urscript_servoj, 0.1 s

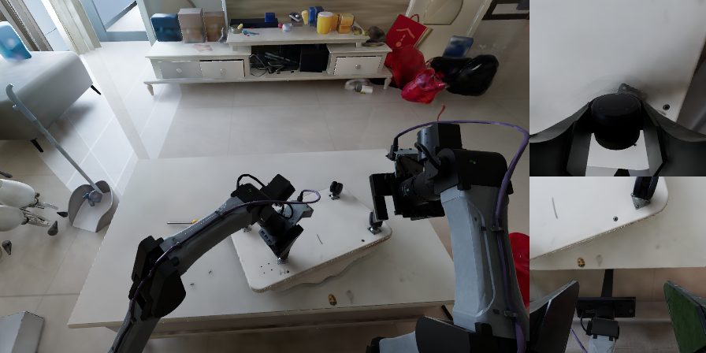R joints -11 86 109 -87 -4 -10, 273 -357 296, 44 -1 -90, -1 -100 1, 87. L joints -48 132 126 -64 19 8, 293 -93 111, -2 -46 -89, -86 -45 26, 48. Camera -47 -39 800, 68 -2 -73, -5 -100 -1
servoj([-0.1949, 1.5004, 1.9063, -1.5268, -0.0737, -0.1741]) # right
rq_move(0) # right
servoj([-0.8432, 2.3100, 2.2003, -1.1119, 0.3324, 0.1366]) # left
rq_move(114) # left

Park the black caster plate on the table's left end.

servoj([-0.8419, 2.3045, 2.2078, -1.1218, 0.3326, 0.1379]) # left
rq_move(151) # left
